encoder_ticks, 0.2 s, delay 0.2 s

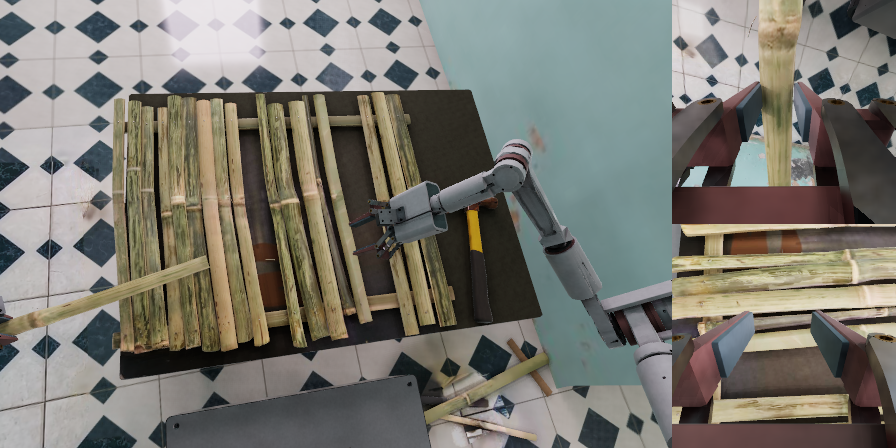R joints 148 -65 -133 -81 77 91 -48, 501 -126 114, 4 52 -85, 100 -2 3, 52. L joints -104 -84 88 -119 -8 133 71, 406 493 81, 0 -1 -100, -95 -30 1, 28. Camera 256 90 873, 34 -21 -92, -15 -97 17
3730,1309,539,1123,2921,3087,1507,52,864,1092,3047,692,1957,3565,2855,28

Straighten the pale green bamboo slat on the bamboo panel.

3752,1314,549,1117,2887,3181,1490,52,849,983,3205,700,2040,3572,2766,0
